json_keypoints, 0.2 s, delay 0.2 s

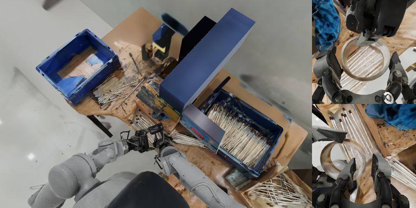R 351 166 102, 29 61 -74, 91 -42 0, 31. L 316 185 91, 83 -41 -38, -54 -76 -37, 96. Camera 180 28 1205, 25 23 -94, 69 -72 0
{"right": {"points": [317.2, 93.4, 190.6, 328.2, 177.3, 101.8, 374.7, 155.5, 101.8]}, "left": {"points": [216.5, 234.3, 136.8, 284.8, 141.5, 69.7, 347.6, 229.4, 112.7]}}

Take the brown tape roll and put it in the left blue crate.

{"right": {"points": [307.9, 66.4, 227.2, 299.7, 159.2, 137.6, 385.8, 117.3, 137.5]}, "left": {"points": [216.6, 234.4, 136.9, 295.7, 156.8, 77.3, 336.6, 214.0, 105.1]}}
